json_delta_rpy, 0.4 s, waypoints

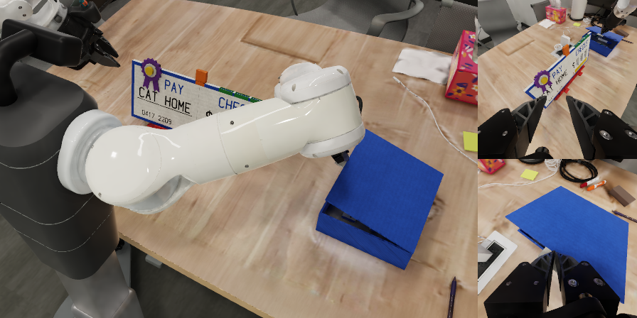R 463 -407 143, 28 -42 -86, -84 -55 -1, 0. L 371 172 293, 42 -48 -77, -75 -66 0, 35. Camera -346 -552 1009, 59 31 -74, 47 -88 0

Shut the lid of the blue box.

{"right": {"position": {"x": 0.1, "y": 10.6, "z": -47.3}, "rotation": {"roll": 1.3, "pitch": 1.0, "yaw": 0.6}}, "left": {"position": {"x": 0.1, "y": 0.2, "z": -0.2}, "grip": 0.45}}
